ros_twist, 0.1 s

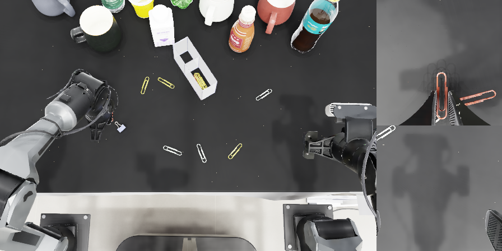R 197 -312 151, 41 -2 -91, -3 -100 1, 98. L 291 202 25, 3 9 -100, 99 -11 2, 9. Camera 54 -5 893, 24 -1 -97, -3 -100 0

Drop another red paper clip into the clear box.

right_twist: {linear: {x: 0.000, y: 0.000, z: 0.000}, angular: {x: 0.00, y: 0.00, z: 0.00}}
right_gripper: {position: 0.098}
left_twist: {linear: {x: 0.005, y: 0.000, z: -0.001}, angular: {x: 0.00, y: 0.00, z: 0.00}}
left_gripper: {position: 0.004}
